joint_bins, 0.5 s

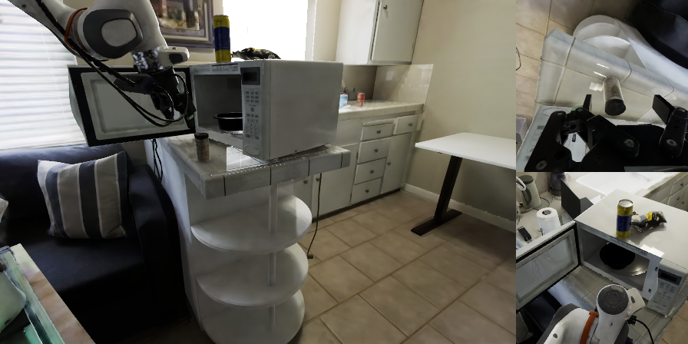R joints 2 -21 -1 -146 3 145 -4, 504 17 133, 35 6 -93, -5 100 5, 88. Camera 59 -628 271, 73 58 -36, 62 -78 -1

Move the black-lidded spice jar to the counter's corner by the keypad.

128 132 132 127 123 147 132 255
